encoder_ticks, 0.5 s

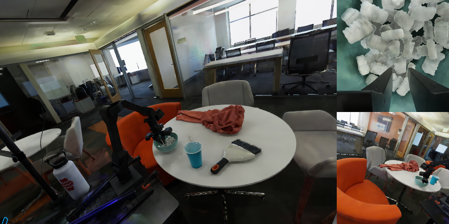R joints 12 101 60 -45 10 -24, 308 37 57, 9 -15 -98, 59 -79 18, 17. Camera -70 -669 589, 53 76 -38, 73 -63 -25
2187,3199,2731,1531,2158,1770,17

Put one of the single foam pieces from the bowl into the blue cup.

2180,3224,2710,1578,2158,1762,16
